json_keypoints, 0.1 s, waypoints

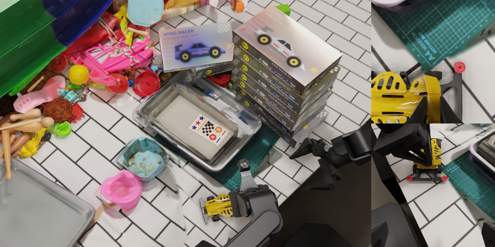R 263 -77 107, 41 71 -57, 87 -50 0, 92. L 327 63 44, 38 -21 -90, -50 -87 -1, 12. Camera 122 459 1151, 38 -34 -86, -67 -74 0
{"right": {"points": [214.0, -162.3, 175.4, 214.7, -49.2, 106.5, 311.7, -105.1, 106.8]}, "left": {"points": [281.5, 87.9, 151.8, 318.6, 48.5, 43.5, 334.8, 76.6, 43.7]}}

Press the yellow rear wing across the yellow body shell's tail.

{"right": {"points": [214.1, -162.0, 175.6, 214.4, -48.7, 106.6, 312.4, -105.1, 106.9]}, "left": {"points": [282.6, 87.1, 151.4, 315.9, 42.0, 42.7, 338.9, 83.1, 42.9]}}
